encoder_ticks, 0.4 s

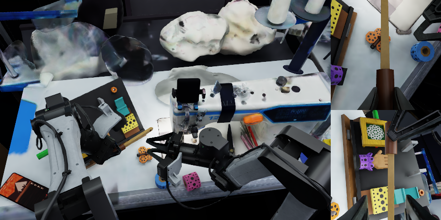R joints 38 98 25 64 -29 -75, 270 102 128, 38 91 -14, 35 -1 94, 38. L joints 19 84 67 -72 32 64, 265 203 150, 19 -50 -85, -74 -64 21, 17. Camera -95 109 820, 58 -7 -81, -13 -99 0
2479,3160,2335,2774,1716,1194,38,2260,3005,2812,1231,2415,2775,17

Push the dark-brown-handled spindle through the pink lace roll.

2486,3175,2363,2789,1700,1203,37,2258,2983,2794,1219,2429,2771,0
